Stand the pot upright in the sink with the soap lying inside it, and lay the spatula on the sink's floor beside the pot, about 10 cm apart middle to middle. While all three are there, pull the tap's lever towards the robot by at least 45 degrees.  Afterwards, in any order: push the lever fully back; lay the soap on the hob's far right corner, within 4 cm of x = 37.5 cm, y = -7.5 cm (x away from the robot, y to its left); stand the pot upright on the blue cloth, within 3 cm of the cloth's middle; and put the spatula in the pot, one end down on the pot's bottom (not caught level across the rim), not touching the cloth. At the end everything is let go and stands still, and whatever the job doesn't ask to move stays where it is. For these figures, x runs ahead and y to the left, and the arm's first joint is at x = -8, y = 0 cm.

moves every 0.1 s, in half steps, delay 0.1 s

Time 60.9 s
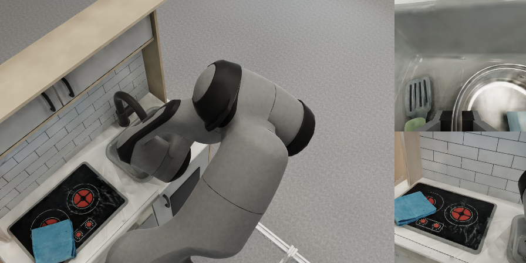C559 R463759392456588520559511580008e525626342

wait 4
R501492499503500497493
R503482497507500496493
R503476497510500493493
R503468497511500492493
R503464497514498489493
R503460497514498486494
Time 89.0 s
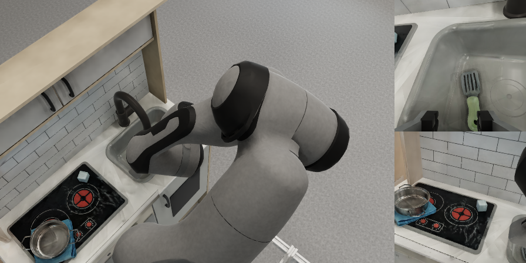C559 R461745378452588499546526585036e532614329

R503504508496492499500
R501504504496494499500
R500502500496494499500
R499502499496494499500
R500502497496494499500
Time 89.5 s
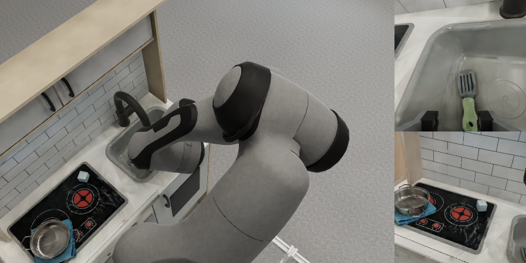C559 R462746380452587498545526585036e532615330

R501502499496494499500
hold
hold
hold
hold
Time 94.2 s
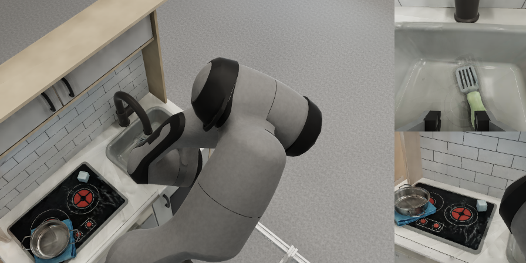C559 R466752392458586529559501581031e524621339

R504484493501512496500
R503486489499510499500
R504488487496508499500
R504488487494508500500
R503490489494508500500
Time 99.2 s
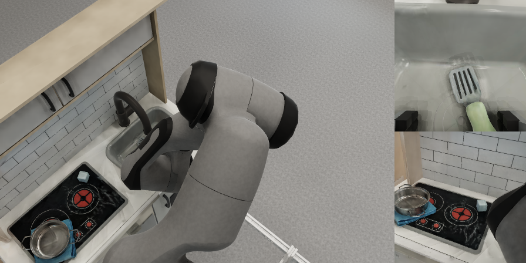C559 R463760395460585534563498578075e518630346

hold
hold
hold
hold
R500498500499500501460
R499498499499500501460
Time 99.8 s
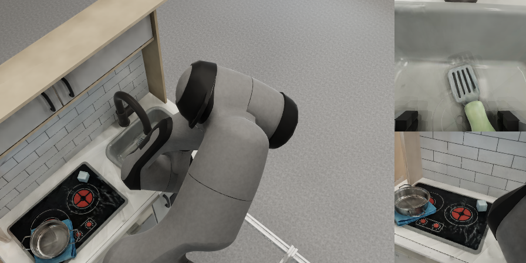C559 R463760395460585535563498578068e518630346

R499498499499500501460
R499498499499500501460
R499498499499500501481
R499498499499500501482
R499498499499500501482
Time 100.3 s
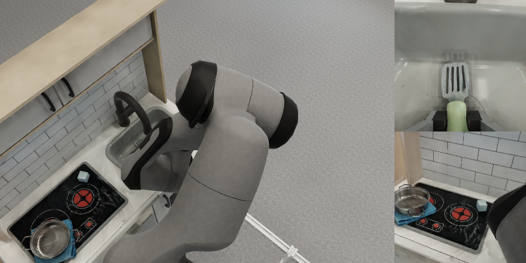C559 R463760395460585535563498578019e518630346

hold
hold
hold
hold
hold
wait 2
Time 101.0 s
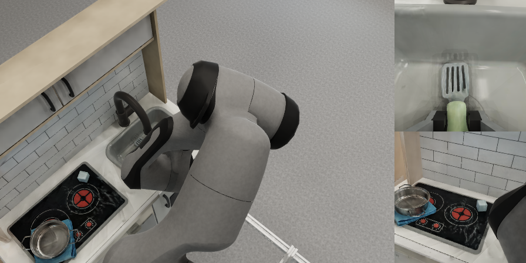C559 R463760395460585534563498578019e519629346

R504486493
R510474487
R511456477496502501490
R514440469492502503490
R501424445486504500490
R490410422483506497490
R477414409480506492490
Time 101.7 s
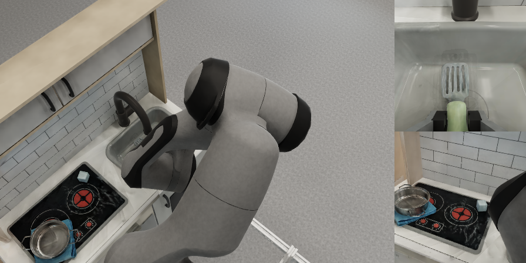C559 R463753391458585531563503577019e520622341

R469422407479506484490
R467430408480506480490
R463438412482504476490
R459444417482502473490
R458446418482500473490
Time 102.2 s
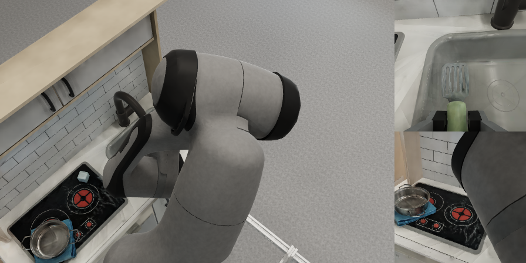C559 R456742374464591520564508576019e509605333

R472456443489502477490
R472456446490500479490
R469460443490498479490
R460460435487498476490
R467466451493500482490
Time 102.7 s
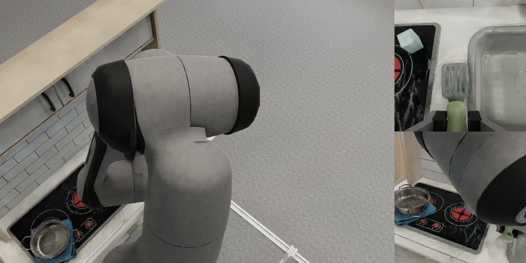C559 R448737362475597509562509578019e492593322

R463464449496498482490
R462464448496496482490
R456464439494496480490
R466468455497498486490
R462464453500498489490
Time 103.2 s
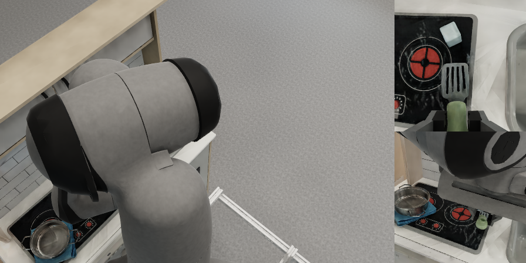C559 R440733350486599501558508581019e480587310

R460466449501498490490
R452466441499496490490
R462470453500498492490
R456470451501496493490
R452470446503496494490
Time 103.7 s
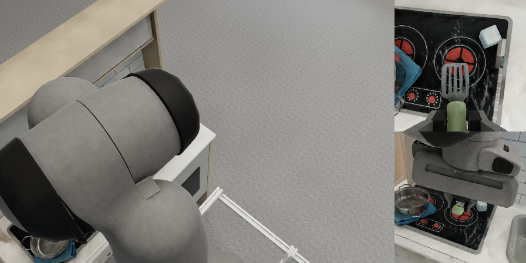C559 R432729340492600497553507584019e476583300

R445468436503494494490
R456474451
R453474448504498496490
R450478445503498497490
R442478434501496496490
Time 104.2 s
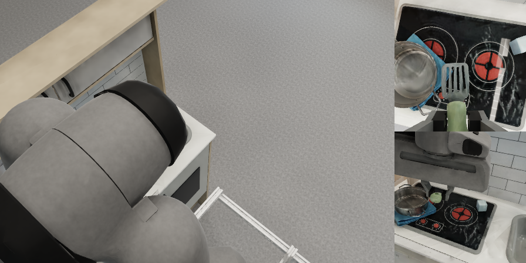C559 R423726330495600496549506587019e474581292

R452482449
R448490448501496496490
R446500452501496496490
R445506453500496494490
R450522465
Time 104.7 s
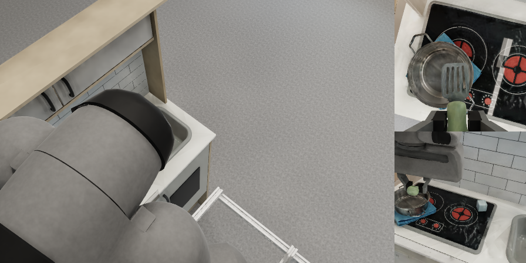C559 R416725319499600496544504590019e472581288

R460534477
R470542490
R475542497496506501490
R473536499497506503490
R473530499499504504490
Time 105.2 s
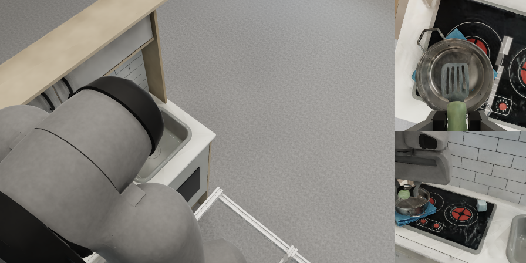C559 R414729315503600496542502591019e469583295

R473526499500504506490
R475524500500504506490
R477524500500504506490
R479524501500504506490
R479520501500504506490
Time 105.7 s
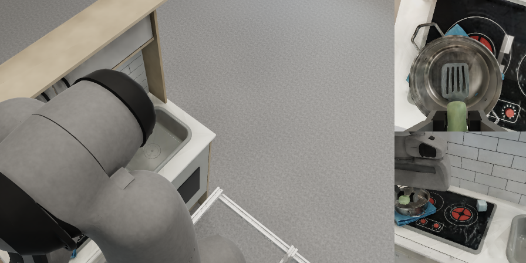C559 R413733314504600496542502591019e466586300

R479514501500504506490
R476510501500504506490
R477506503500504506490
R477504503500504506490
R479504501500504506490
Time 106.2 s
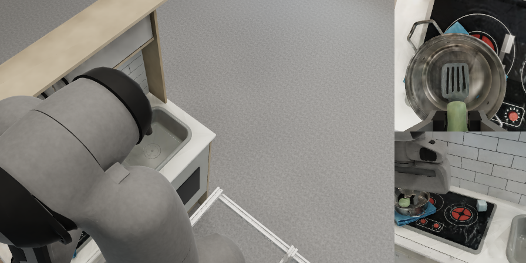C559 R413735314503600495542503591019e465587302

R482504501501504504490
R489504500
R494504500
hold
hold
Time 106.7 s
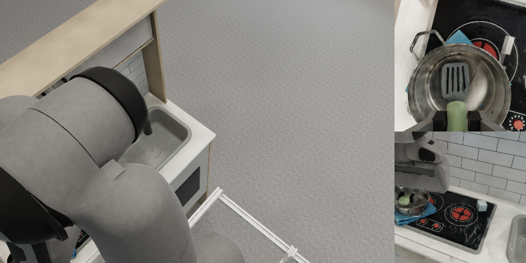C559 R410735314501600495544504590019e463588303

hold
hold
R500498500500500500514
R500498500500500500514
R501498499500500500514
hold
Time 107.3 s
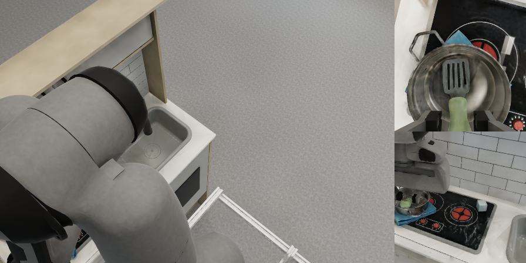C559 R410735315501600495544504590031e463588303

hold
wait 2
R501472499
R501444499
R504418501
R516404507503496497500
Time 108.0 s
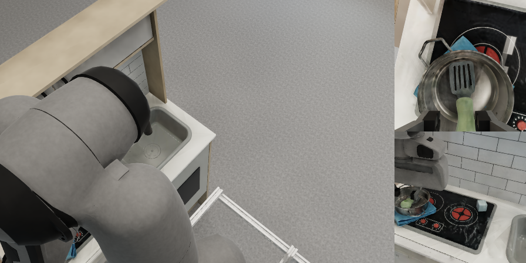C559 R408732314499600494546506589033e465586300

R525404508506494494500
R531412506506492494500
R533438504506492494500
R528462503506494494500
R525484500504494496500
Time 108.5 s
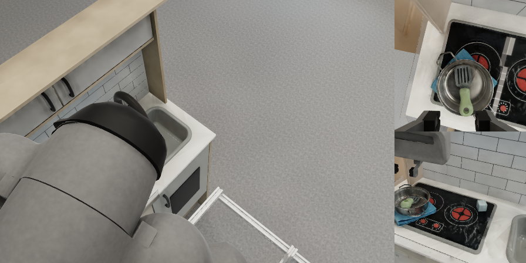C559 R407718315499600494546505589033e473580282

R521496496501494496500
R520500494
R517500494
R514498497
R508496500
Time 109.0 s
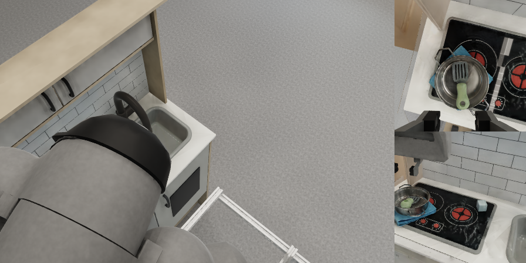C559 R409717315501600496544504590033e474580277

R504496501
hold
hold
hold
hold
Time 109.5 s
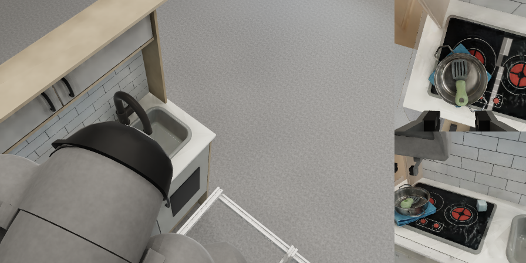C559 R410716314501600496543503590033e475579275

hold
hold
hold
hold
hold
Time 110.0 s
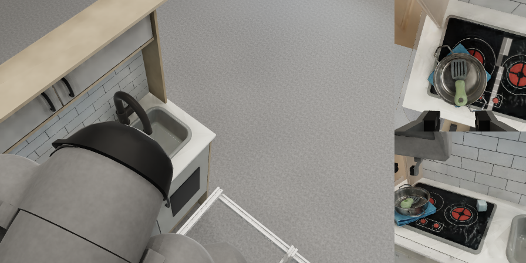C559 R410716315501600496543503590033e475579275

hold
hold
hold
hold
hold
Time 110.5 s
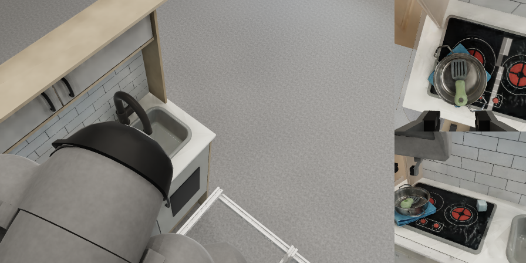C559 R410716315501600496543503590033e475579275

done
